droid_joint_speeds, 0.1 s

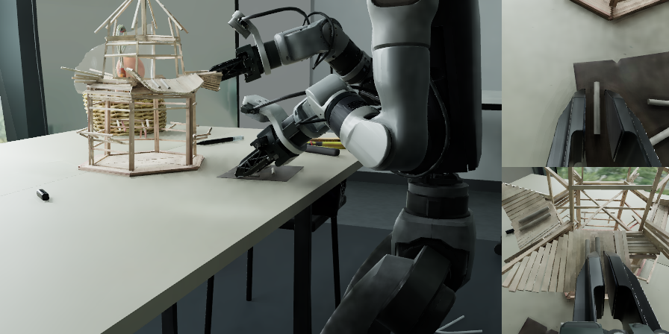R joints -34 -28 15 -30 58 57 -29, 364 -46 156, 87 39 -32, 41 -91 0, 3. L joints -4 11 -35 -34 -42 52 57, 260 35 12, 79 -7 -61, -9 -100 -1, 15. Camera -128 922 199, 38 -91 -18, -92 -39 0

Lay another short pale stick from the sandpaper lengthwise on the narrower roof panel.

[-0.01, 0.02, 0.02, 0.00, -0.01, 0.01, -0.05, 0.80, 0.00, 0.00, 0.00, 0.00, 0.00, 0.00, 0.00, 1.00]
